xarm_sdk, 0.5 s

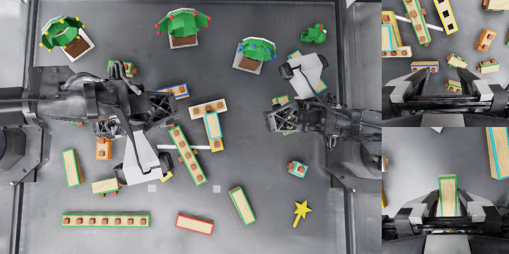R 103 -245 62, 24 7 -97, 31 -95 1, 31. L 54 85 155, -1 1 -100, -27 96 1, 51. Camera -7 -11 712, 9 -1 -100, 2 -100 1
right.set_servo_cartesian([102.8, -245.4, 62.5, 179.5, -14.5, 18.0])
right.set_gripper_position(468)
left.set_servo_cartesian([53.5, 84.8, 155.3, 179.4, -0.4, -164.6])
left.set_gripper_position(768)

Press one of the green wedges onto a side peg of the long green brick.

right.set_servo_cartesian([51.3, -176.9, 80.5, 180.4, -14.9, 17.0])
right.set_gripper_position(0)
left.set_servo_cartesian([42.9, 157.0, 163.5, 179.2, -0.4, -164.7])
left.set_gripper_position(779)
